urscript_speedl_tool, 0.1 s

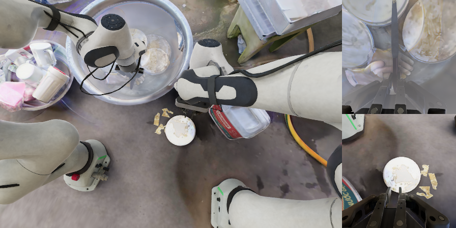R 82 782 150, -10 88 -46, -97 0 23, 24. L -188 809 341, -3 100 -9, 99 1 -15, 15. Camera 851, 0 98 19, 100 0 0

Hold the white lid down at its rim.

speedl(in_tool([0.000, 0.000, 0.000, 0.00, 0.00, 0.00]), a=5) # right
rq_move(185) # right
speedl(in_tool([0.010, 0.001, -0.004, -0.01, 0.02, -0.02]), a=5) # left
rq_move(255) # left
